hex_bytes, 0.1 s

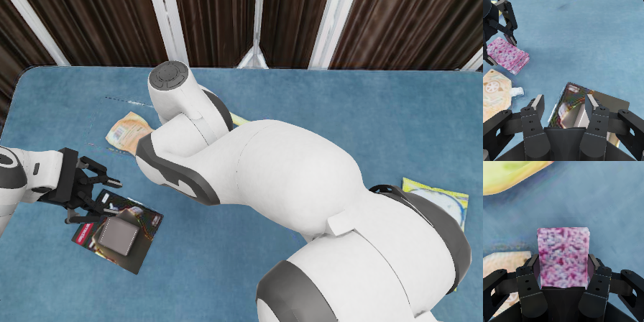R -120 836 355, 0 100 0, 81 0 -59, 56. L -273 741 202, 60 80 0, 0 0 -100, 52. Camera 874, 1 93 36, 100 -1 0

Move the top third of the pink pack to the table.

7858987F5802803788D0680080080080080080064C
